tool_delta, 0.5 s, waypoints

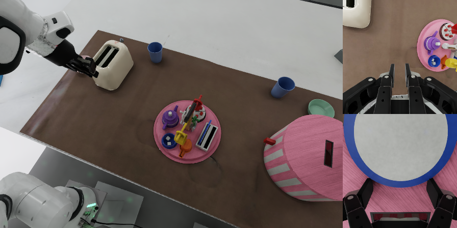R 640 680 138, 1 100 0, -41 1 -91, 80. L -276 513 403, 29 94 15, 93 -24 -29, 21. Camera 859, -1 90 43, 100 1 0

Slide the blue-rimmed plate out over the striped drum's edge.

R500500479500498499499 L500500500500500500499
